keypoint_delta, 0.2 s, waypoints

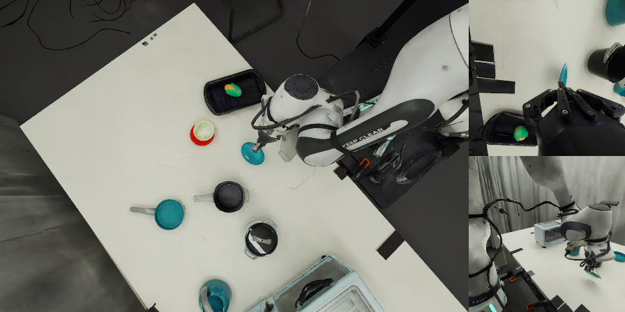R 88 765 144, -15 97 -19, -65 -24 -72, 2. Camera 869, 0 99 14, 100 0 0

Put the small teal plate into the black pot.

R500490499496499497502501504
